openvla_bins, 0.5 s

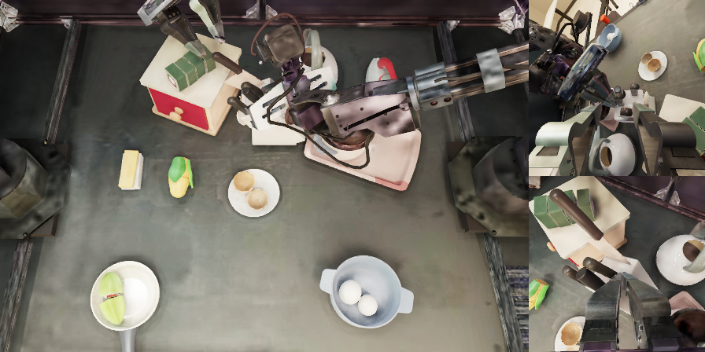R 6 -152 753, -42 -33 85, 84 -48 23, 0. L -90 -215 690, 59 75 31, -72 31 62, 36. Camera 779, 1 -40 -92

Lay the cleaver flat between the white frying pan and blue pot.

128 128 128 128 128 128 0 133 132 136 127 127 127 146
